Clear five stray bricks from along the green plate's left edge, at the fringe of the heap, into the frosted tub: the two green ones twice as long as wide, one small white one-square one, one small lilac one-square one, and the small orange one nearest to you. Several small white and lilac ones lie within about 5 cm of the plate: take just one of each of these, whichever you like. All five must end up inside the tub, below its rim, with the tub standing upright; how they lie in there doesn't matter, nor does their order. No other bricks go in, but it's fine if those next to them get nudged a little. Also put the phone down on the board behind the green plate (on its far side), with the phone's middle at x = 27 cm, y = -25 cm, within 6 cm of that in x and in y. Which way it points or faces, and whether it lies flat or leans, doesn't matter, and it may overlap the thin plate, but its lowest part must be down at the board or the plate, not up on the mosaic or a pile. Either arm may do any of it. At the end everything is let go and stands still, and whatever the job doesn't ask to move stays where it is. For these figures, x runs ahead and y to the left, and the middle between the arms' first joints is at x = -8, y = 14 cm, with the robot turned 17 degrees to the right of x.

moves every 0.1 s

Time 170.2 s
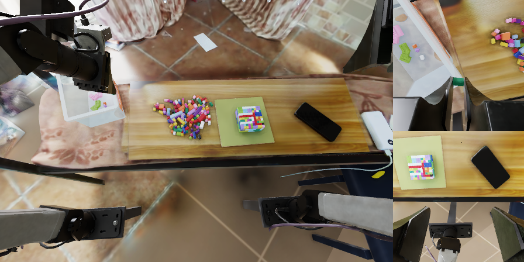C568 R587562311498588548600500504087 L440604323513587548598495483014

L459484499507487502490
L452484498507484502490
L460485498506487502490
L461489498507485502490
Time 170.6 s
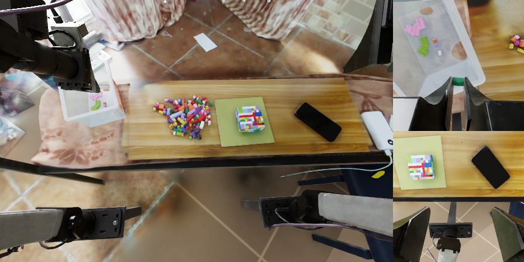C568 R587562311498588548600500504087 L428603324506587550600495496014

L460493499506483502490
L464494499506485502490
L466504503503489503490
L474517505500494503490
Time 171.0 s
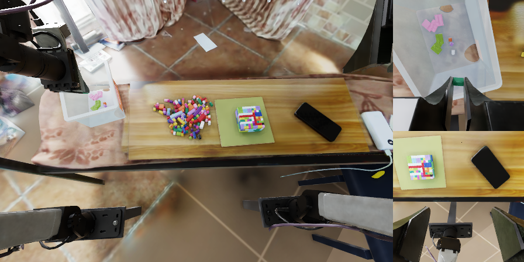C568 R587562311498588548600500504087 L419605324500586550599494509014

L479525505498497503490
L484536505495498503490
L489538505495500503490
L492536507497500503490
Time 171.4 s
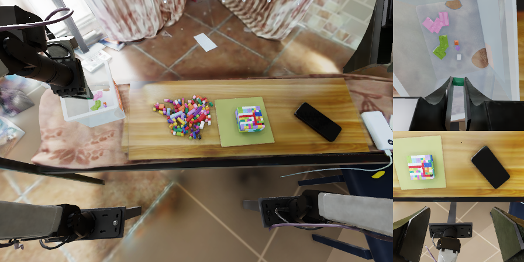C568 R587562311498588548600500504087 L416617326500591542599494513014

L492527506499500504490
L493522505500500505490
L494517506502500505490
L494517505502500505490
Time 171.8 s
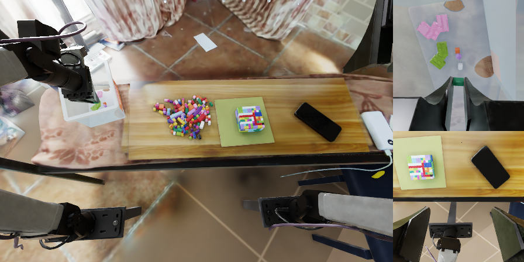C568 R587562311498588548600500504087 L416625327500592540599494513014

L494516503501499505490
L494513502501499505490
L495510502501499505490
L496508501501499505490
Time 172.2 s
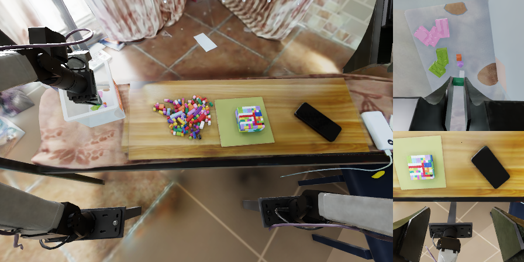C568 R587562311498588548600500504087 L415630328499592539599495513014

L496508500501499505490
L496508499501499505490
L496508499501499505490
L496506498501499504490
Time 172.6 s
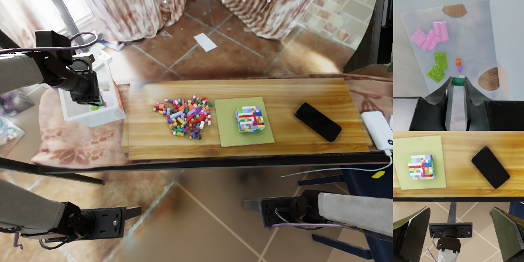C568 R587562311498588548600500504087 L416633329498592538599497513014

L495503498501499504490
L495500497501499504490
L495499497501498504490
L495499497501499504490
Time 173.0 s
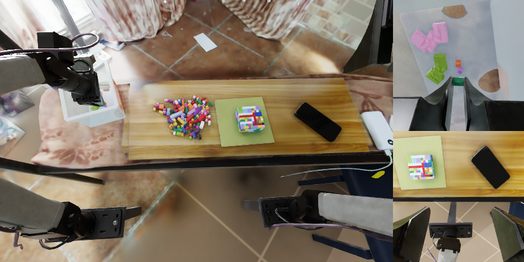C568 R587562311498588548600500504087 L416633329498592538599497513014

L495499497501499504490
L495499497501499503490
L495499497501499503490
L495499497501499503490
L496499497501499503490
L496499497501499503490
L496499497501499503490
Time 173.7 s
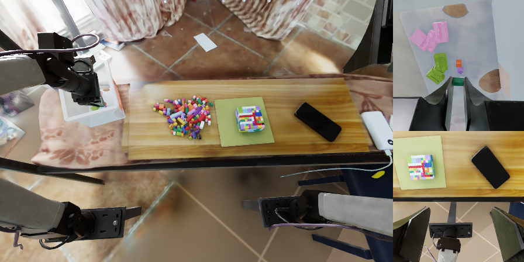C568 R587562311498588548600500504087 L416634329497592538599497513014

L496498498501499503490
L496498498501499503490
L496498498501499503514
L496498498501499503514
L497498498501499503512
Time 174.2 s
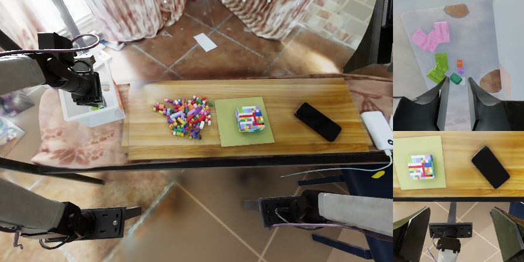C568 R587562311498588548600500504087 L415634329497592538599498513026

L497498498
L497498498
L497498498
L497489497502500502500
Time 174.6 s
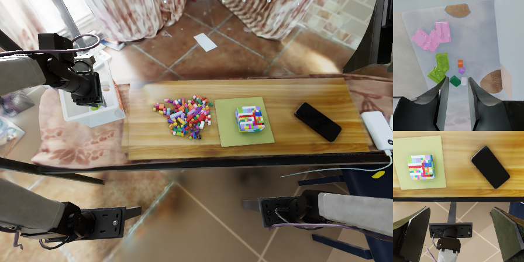C568 R587562311498588548600500504087 L415634329496592538599499514027

L498480497503500502500
L499458496506500502500
L500438493509500502500
L501419488512500502500
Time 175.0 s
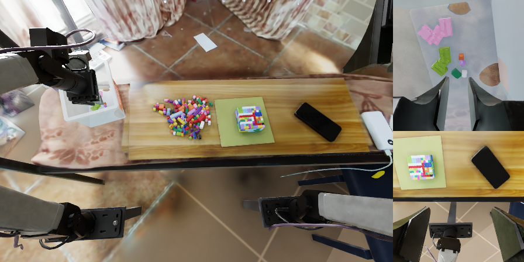C568 R587562311498588548600500504087 L415626328495591542599499514027

L502411486513500502500
L510421487512502502500
L519433488510504502500
L532457490505511501500
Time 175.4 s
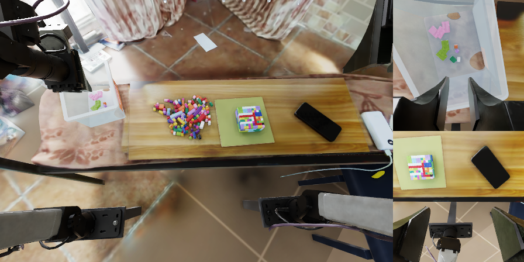C568 R587562311498588548600500504087 L419605326495584554599499510027

L539472494503517500500
L542482498502520500500
L543485501503522500500
L539485503504520500500
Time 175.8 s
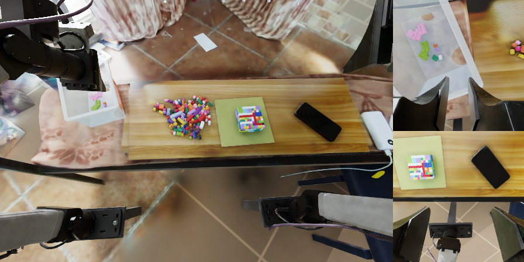C568 R587562311498588548600500504087 L430604325502584554600500496027

L540487506504521499500
L542489508503522499500
L539490509503521498500
L542492509504522498500
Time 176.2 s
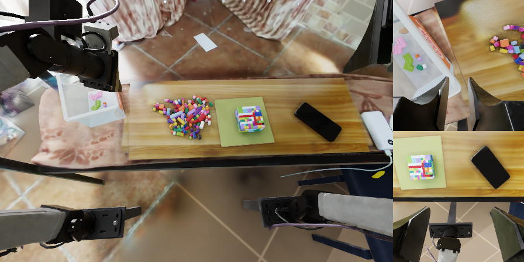C568 R587562311498588548600500504087 L444604326513584552597500476027

L544493509504522498500
L542491510505521498500
L545490513506522497500
L546490514506523497500
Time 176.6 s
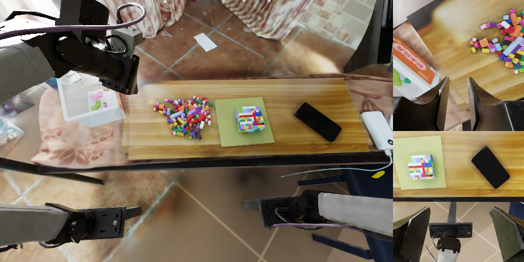C568 R587562311498588548600500504087 L456606327522585548591500459027

L542490514506521497500
L545492513506522496500
L546493512506523496500
L544492512506521496500
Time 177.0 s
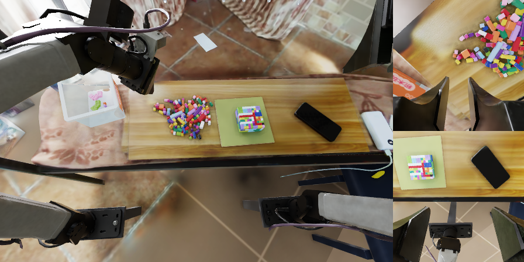C568 R587562311498588548600500504087 L468608329531585543582499443027

L547493513506522496500
L548493512506523496500
L545493512506522496500
L546495510505523496500
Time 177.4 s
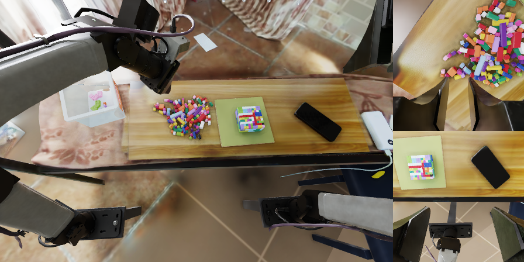C568 R587562311498588548600500504087 L480610331539584538570500429027

L547496510505523495500
L544496509505522495500
L546499506504523496500
L547499506504524496500
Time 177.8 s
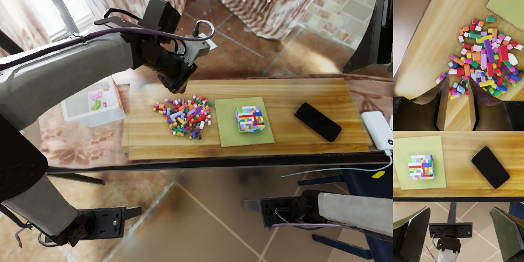C568 R587562311498588548600500504087 L493613334547582532556501417027

L544498506503523496500
L543501502502525497500
L542504499501527498500
L531502497500522498500
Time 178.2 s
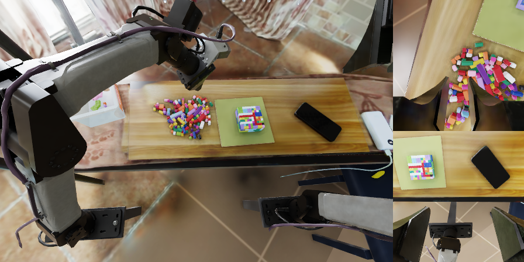C568 R587562311498588548600500504087 L505615338553581526541503409027

L530509493499518499500
L528513491498514500500
L526511494499511499500
L522515492498508500500
